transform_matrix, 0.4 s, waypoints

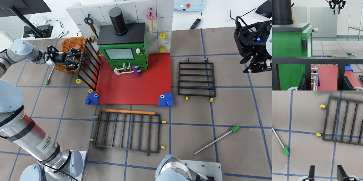R 466 -492 390, 0 0 -100, 99 11 0, 35. L 608 237 255, -1 -99 -13, -100 1 2, 55. Camera 160 -198 895, 37 18 -91, 7 -98 -16
right matrix: -0.111 0.994 0.001 0.466 0.994 0.111 -0.003 -0.492 -0.003 0.000 -1.000 0.390; gripper: 0.035
left matrix: 0.017 -1.000 -0.007 0.608 -0.128 0.005 -0.992 0.237 0.992 0.018 -0.128 0.255; gripper: 0.055

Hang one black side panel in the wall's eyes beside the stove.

right matrix: -0.111 0.994 0.001 0.466 0.994 0.111 -0.002 -0.492 -0.002 0.000 -1.000 0.390
left matrix: 0.016 -1.000 0.001 0.607 -0.119 -0.003 -0.993 0.237 0.993 0.016 -0.120 0.246; gripper: 0.014
